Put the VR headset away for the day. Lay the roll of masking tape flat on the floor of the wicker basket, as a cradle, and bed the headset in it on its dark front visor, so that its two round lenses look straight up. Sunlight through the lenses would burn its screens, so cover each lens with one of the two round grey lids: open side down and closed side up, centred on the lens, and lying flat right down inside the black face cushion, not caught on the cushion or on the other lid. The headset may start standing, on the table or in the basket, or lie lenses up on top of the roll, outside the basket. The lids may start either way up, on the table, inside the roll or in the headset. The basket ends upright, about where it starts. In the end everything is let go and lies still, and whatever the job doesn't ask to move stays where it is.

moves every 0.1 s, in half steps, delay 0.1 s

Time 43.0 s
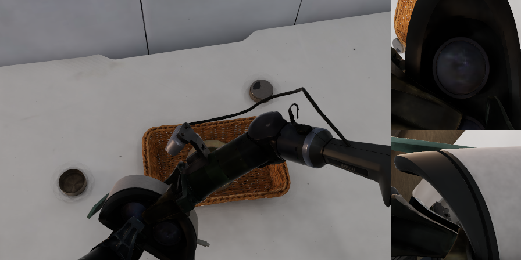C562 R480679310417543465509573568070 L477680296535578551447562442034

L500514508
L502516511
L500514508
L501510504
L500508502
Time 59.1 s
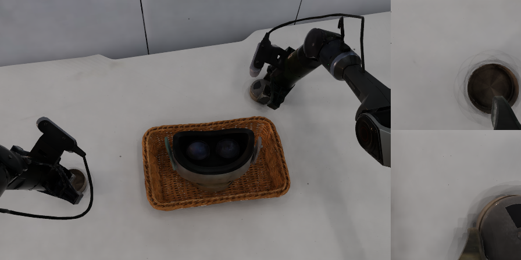C562 R540729400462592513532500595056 L434710338518593533582505442025

L507532467484502497500
L509532467484502497500
L506528471486502497500
L505520479490502498500
L503510486
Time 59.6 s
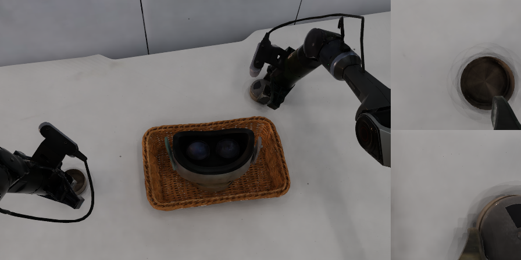C562 R540729400462592513532500595056 L434713335519594529581502442025

L501504494
hold
hold
hold
R498486500 L509528504
R498474500 L519556508
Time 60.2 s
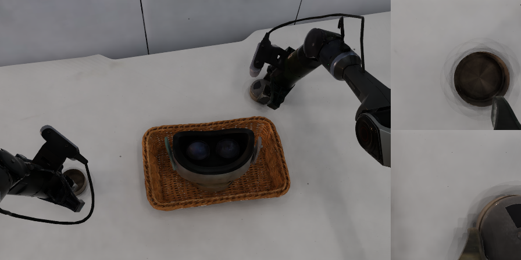C562 R540729400462592513532500595056 L435715333520594527581499442025

R500474500 L519552508
R493464496 L517550514
R484456490500498500490 L515546518
R470444477500494500490 L510542519
R456438468500492500490 L509532516
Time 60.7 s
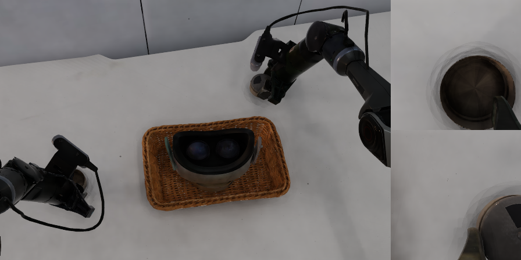C562 R539722400461591513531500595056 L437726334520595525581498442025

R465458472500494500490 L505516515
R463464465498492498490 L503504513
R460466459498490498490 L501498513
R457462454498490498490 L501496513
R454456449498490498490 L501494513
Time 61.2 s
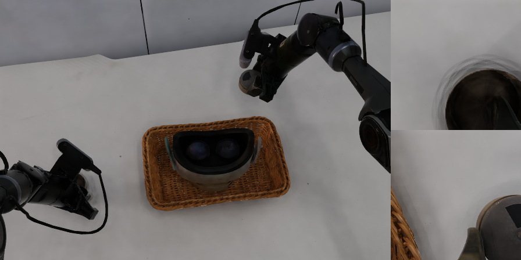C562 R531711394460591512525498597056 L438730334520595525581498442025

R452454447498490498490 L501496513
R454456447498490498490 L502496511
R455460441498488498490 L502496509
R456464437498488498490 L501496506
R458468438498488498490 L499496506
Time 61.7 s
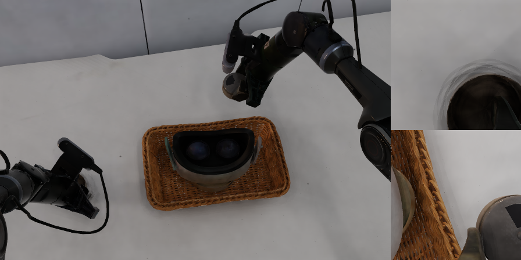C562 R521700384458590509517498599056 L438730335520594526581499442025

R457474433498488498490 L499498504
R458478428498488498490
R460482428498488498490
R463488426498486498490
R463492424499486496490
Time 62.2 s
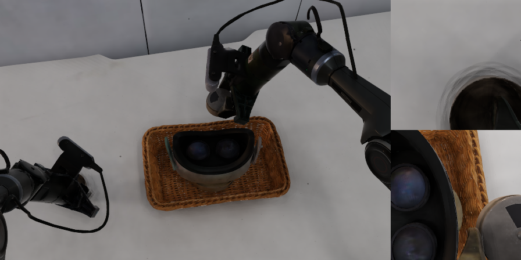C562 R512694369458591504507499600056 L438730336520594527581499442025

R466496429499488496490
R474498451500492498490
R479500463502494498490
R484500468502496498490
R484500468502496498490
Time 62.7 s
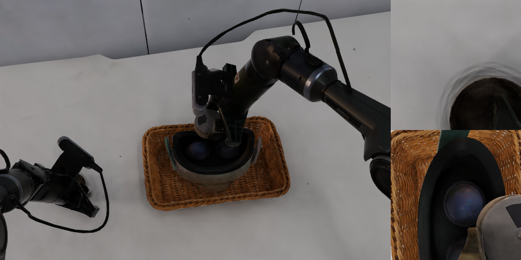C562 R507692357459591499498500600056 L438730336520594527581499442025

R486500470502496498490
R487502477
R490502481502498498490
R491502486
R491502486500498498490
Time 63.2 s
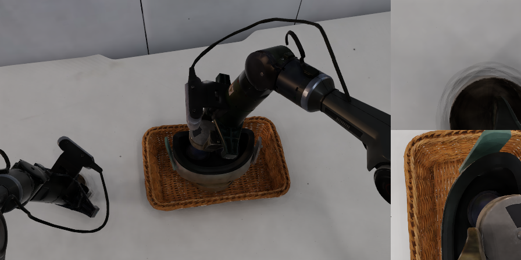C562 R504691350460591497494500600056 L438730336520594527581499442025

R492504488
R493504486500498498490
R494504490
R497504495
R498504498
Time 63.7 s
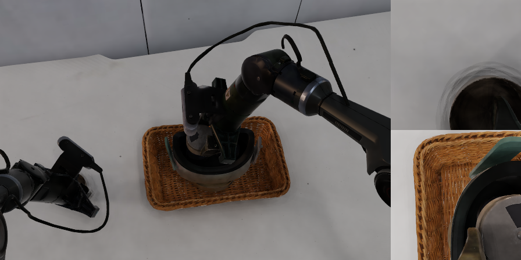C562 R503691348460592496492500600056 L438730336520594527581499442025

R500504500
R500504500
R500504500
R500504500
hold
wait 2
